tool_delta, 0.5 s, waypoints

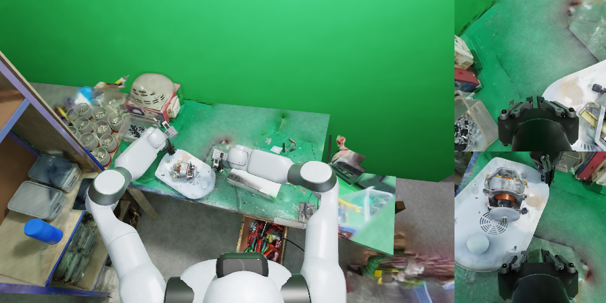R -58 1264 615, -42 85 33, 17 -28 94, 30. L -249 1263 696, 14 93 35, 60 21 -78, 9. Camera 1282, 1 88 48, 100 -1 0

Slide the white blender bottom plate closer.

R502499502500501500499 L490506501494491508501
